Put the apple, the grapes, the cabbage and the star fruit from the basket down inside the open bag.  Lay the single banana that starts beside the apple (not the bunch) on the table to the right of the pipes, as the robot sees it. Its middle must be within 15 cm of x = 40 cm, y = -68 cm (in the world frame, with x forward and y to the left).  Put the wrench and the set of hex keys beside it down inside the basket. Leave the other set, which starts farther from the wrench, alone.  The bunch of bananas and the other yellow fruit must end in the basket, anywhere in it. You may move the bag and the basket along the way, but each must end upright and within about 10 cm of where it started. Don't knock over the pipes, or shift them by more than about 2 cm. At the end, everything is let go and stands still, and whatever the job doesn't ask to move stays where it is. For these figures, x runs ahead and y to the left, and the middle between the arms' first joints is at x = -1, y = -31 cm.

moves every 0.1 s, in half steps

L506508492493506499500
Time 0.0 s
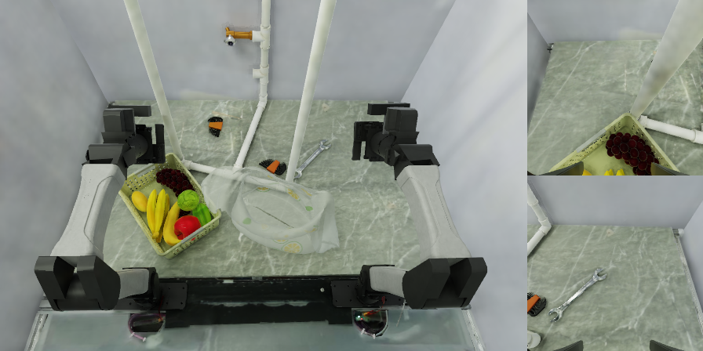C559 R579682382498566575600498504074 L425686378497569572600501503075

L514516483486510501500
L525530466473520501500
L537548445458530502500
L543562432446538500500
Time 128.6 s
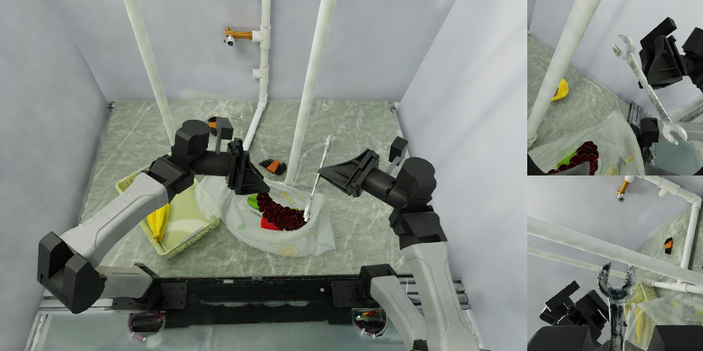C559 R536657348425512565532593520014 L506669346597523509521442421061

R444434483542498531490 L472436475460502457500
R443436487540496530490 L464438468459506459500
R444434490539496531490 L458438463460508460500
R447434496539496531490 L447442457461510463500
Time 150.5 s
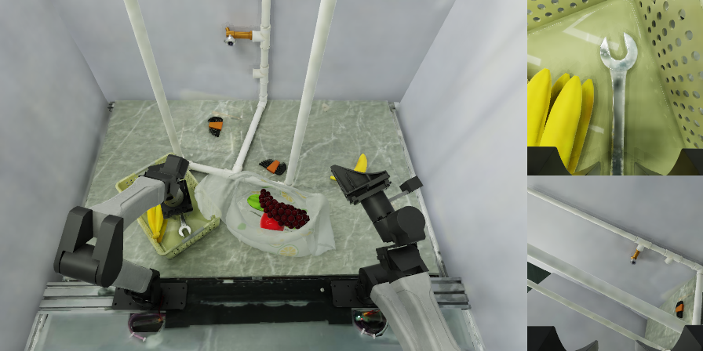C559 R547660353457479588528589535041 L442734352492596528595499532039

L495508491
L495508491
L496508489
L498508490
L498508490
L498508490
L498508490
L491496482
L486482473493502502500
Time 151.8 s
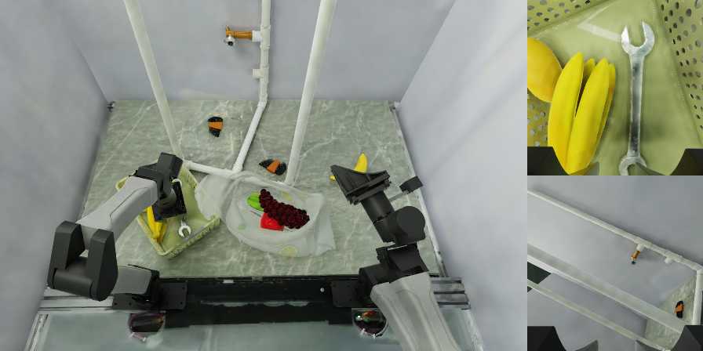C559 R547660353457479588528589535041 L438727346489597522595503532040

L469350472501518496500
L482350503512528492500
L504378524518540491500
L520404532516548493500
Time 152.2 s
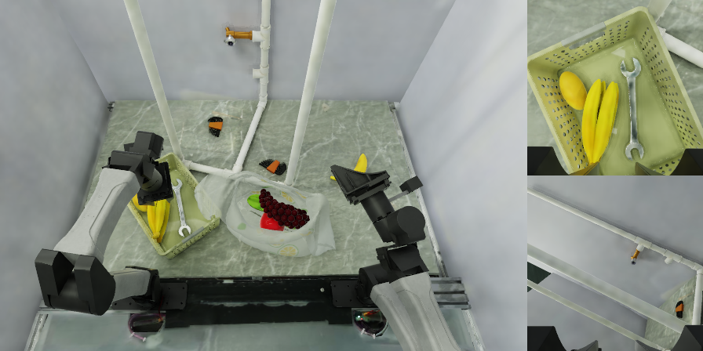C559 R547660353457479588528589535041 L434705350492594532597500525040

L534428531513554493500
L538440533512558494500
L545446539511560496500
L547450543514560496500
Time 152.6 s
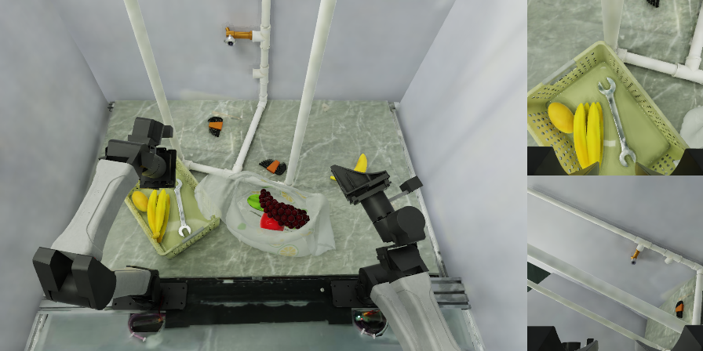C559 R547660353457479588528589535041 L439695358503591541600497498040

L552448550518560497500
L556448555521560496500
L561448565524560496500
L563448569527560496500
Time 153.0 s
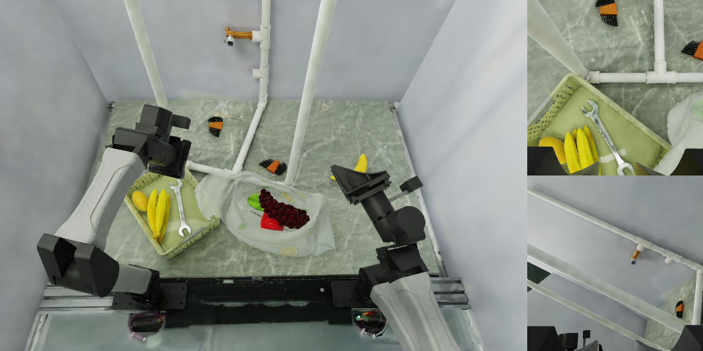C559 R547660353457479588528589535041 L445690364513588545597498475040

L566452571528560494500
L570454572528562494500
L574460573526562493500
L579462574526562493500
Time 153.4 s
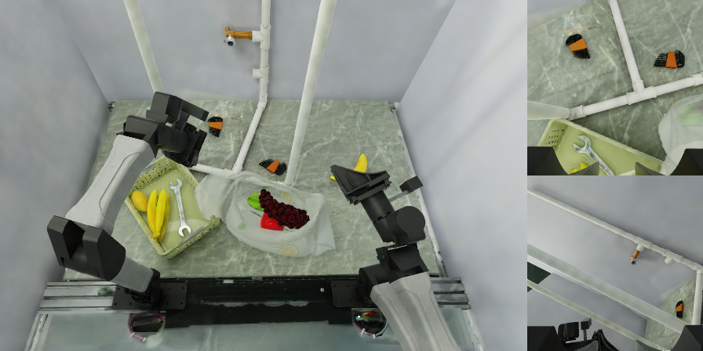C559 R547660353457479588528589535041 L455687376528583547585501448040

L583468570526562493500
L587472568525562492500
L565474547521546494500
L566480546519546492500
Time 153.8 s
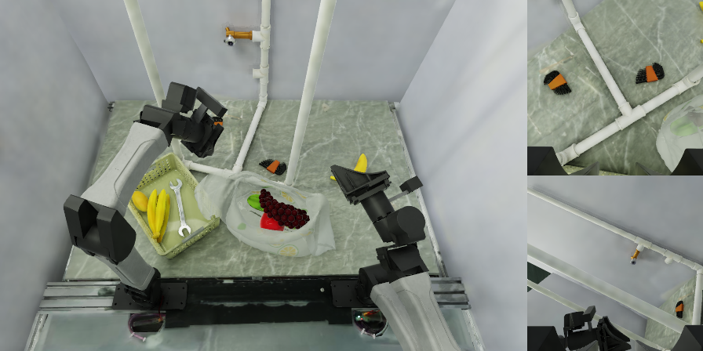C559 R547660353457479588528589535041 L465687384541580545570504429040

L573484544518548491500
L564482539518540491500
L571490537516544490500
L575494535516548490500
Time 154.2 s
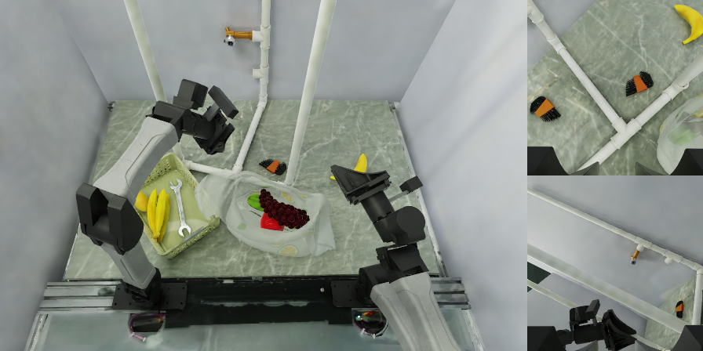C559 R547660353457479588528589535041 L474688389550577539556506418040

L566490533515542491500
L574498532514544489500
L581502527514546489500
L571496527514540489500
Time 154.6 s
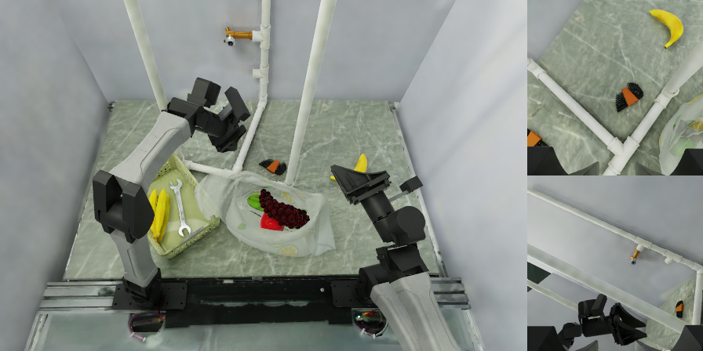C559 R547660353457479588528589535041 L484692393559575531540507409040

L578502525516542487500
L581506524515544484500
L574502524515540484500
L578510525514540486500
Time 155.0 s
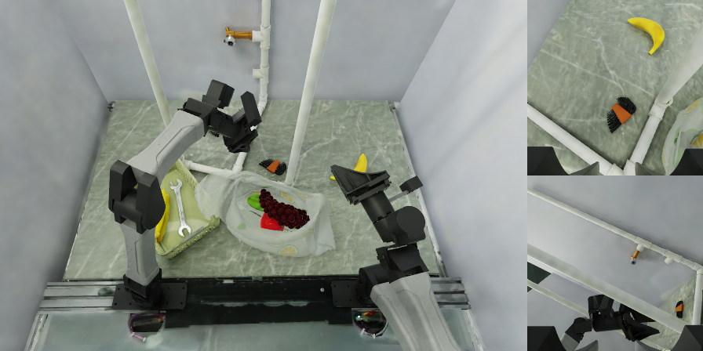C559 R547660353457479588528589535041 L493697396565572524526508404040

L580516521514540486500
L567506519513534487500
L565510514513534487500
L564510516511534486500
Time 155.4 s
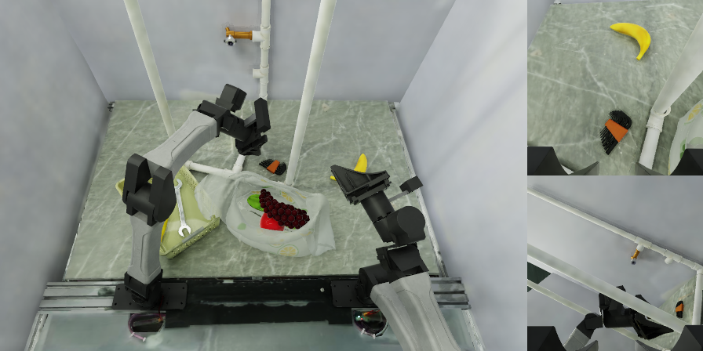C559 R547660353457479588528589535041 L503703398571570514510509401040

L567514519513534484500
L570524515513534484500
L564530510509530486500
L561530511507528488500
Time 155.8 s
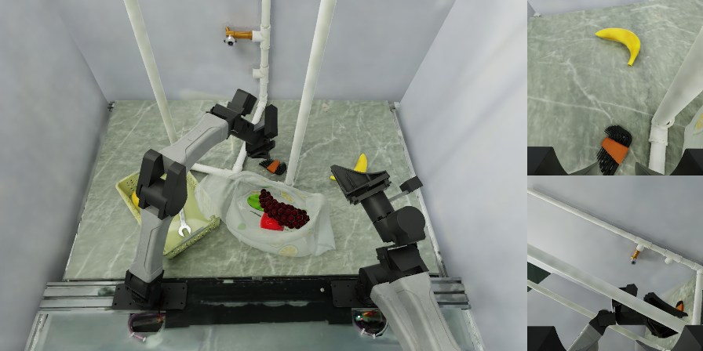C559 R547660353457479588528589535041 L511711399574567505498510401040

L553530514506522489500
L541526513505518491500
L530514511505514491500
L522510510503510493500
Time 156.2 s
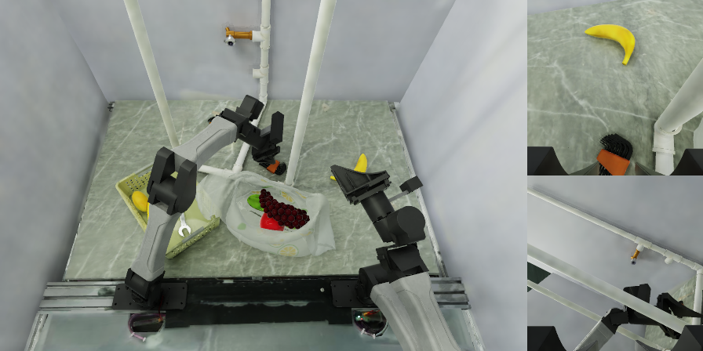C559 R547660353457479588528589535041 L516719399574567500492509401040

L520506514503508493500
L520506514503508493500
L518506512502508494500
L517502508502506494500
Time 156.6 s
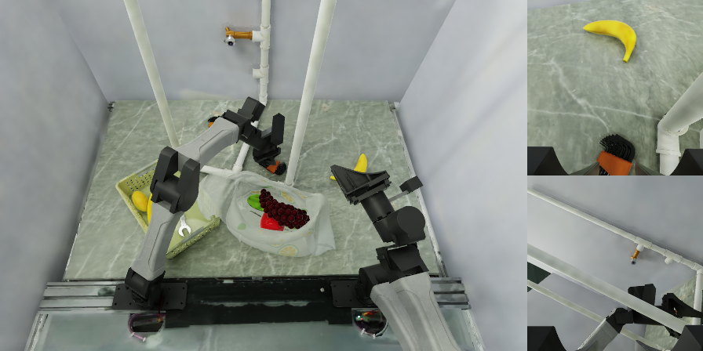C559 R547660353457479588528589535041 L516721400574567499492508401040

L515500507502506494500
L513500506502506494500
L515506507499506494500
L515508507499506494500
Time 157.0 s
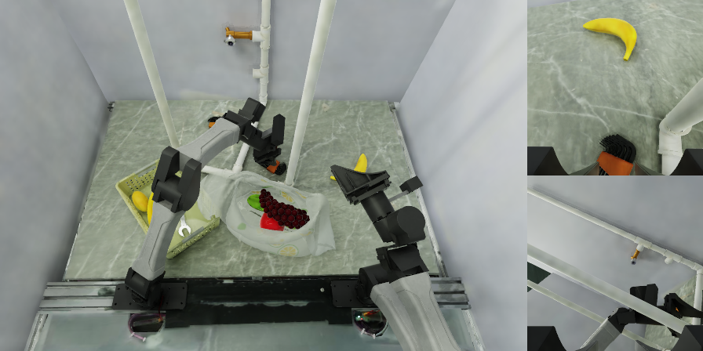C559 R547660353457479588528589535041 L517723401574567498491507401040

L513504506499506494500
L512496504502506494500
L512488504503506493500
L512488504503506493500
L512488504503506493500
L512488504502506494500
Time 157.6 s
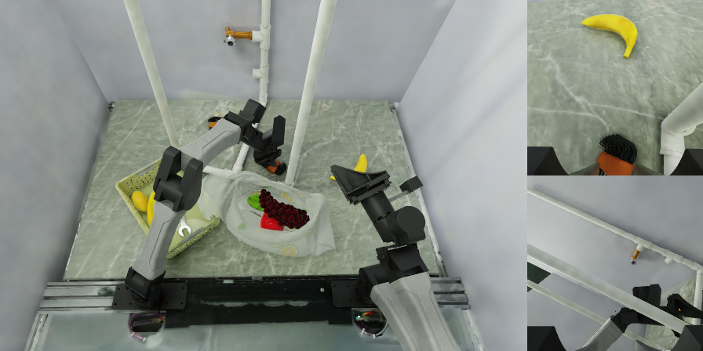C559 R547660353457479588528589535041 L517725401574567498491506401040

L512488504502506494500
L510488503502506494500
L507494501501504496500
L506496499
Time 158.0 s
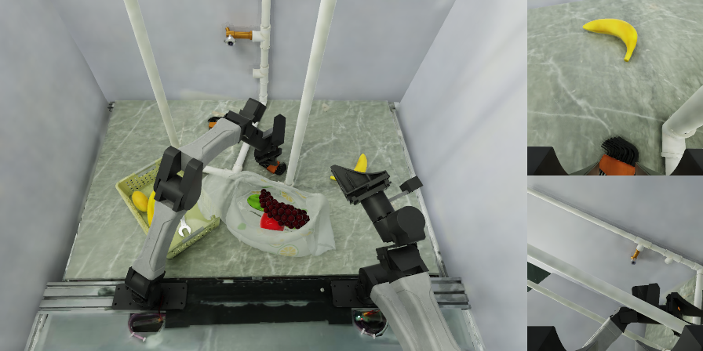C559 R547660353457479588528589535041 L518724401575566498491507401040

L506496499
L506496499
L506496499
L506496499
L504496501
L504498501
L503498503
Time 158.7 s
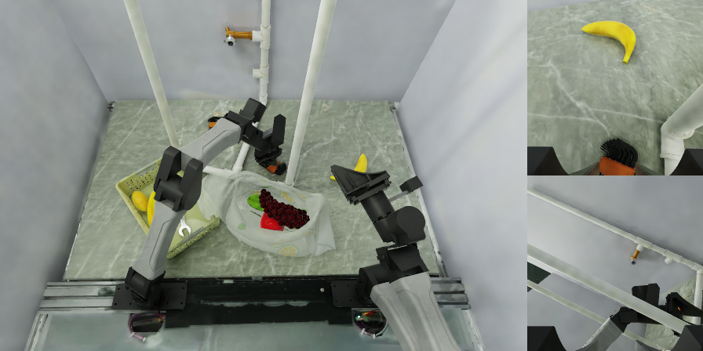C559 R547660353457479588528589535041 L518724401575566497490507401040

hold
hold
hold
hold
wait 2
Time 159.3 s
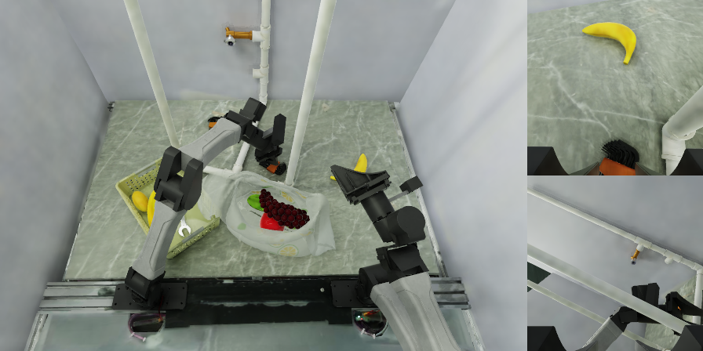C559 R547660353457479588528589535041 L518723402576565497489508401040

hold
hold
L497516500499500502533
L497528503496500502533
